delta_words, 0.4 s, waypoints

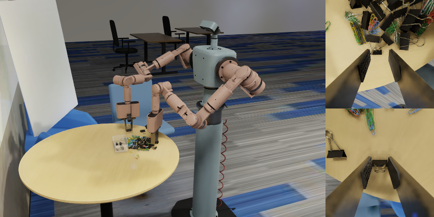R -227 828 1878, 0 100 1, -96 0 -27, 31. L -49 807 1652, -3 100 4, 36 -3 93, 36. Camera 856, 0 34 94, 100 0 0

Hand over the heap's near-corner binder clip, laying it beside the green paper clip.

R down 6 away 1 tipaway 0 close 7 L right 5 down 19 near 7 tipnear 2 ccw 2 tipright 1 close 1
